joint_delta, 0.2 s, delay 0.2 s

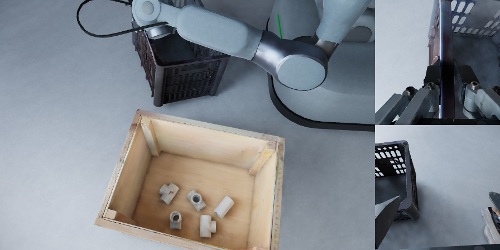R joints -126 64 69 135 33 -24 -23, 302 -332 398, 79 21 -57, 27 -96 2, 101. L joints 49 -73 -16 -90 24 33 69, 503 42 260, 28 -62 -73, -92 -40 -1, 15. Camera 306 713 862, 5 -45 -89, -100 -6 -2

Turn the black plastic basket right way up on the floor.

L473501513589467442464485
